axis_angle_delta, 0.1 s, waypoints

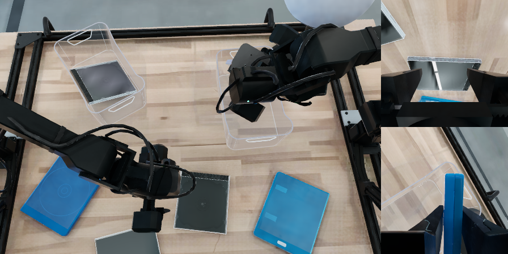R 80 -155 227, 66 20 -73, 70 -53 48, 14. L -138 43 53, -4 -45 -89, 100 -9 0, 69. Camera -309 -14 808, 41 -1 -91, -4 -100 -1

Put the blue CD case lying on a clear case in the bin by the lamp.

right position: 0.6 0.1 -4.0; rotation: -0.60 -0.08 0.80 4.9; gripper: 0.0
left position: 0.0 0.0 0.0; rotation: 0.25 0.96 0.11 0.5; gripper: 7.0
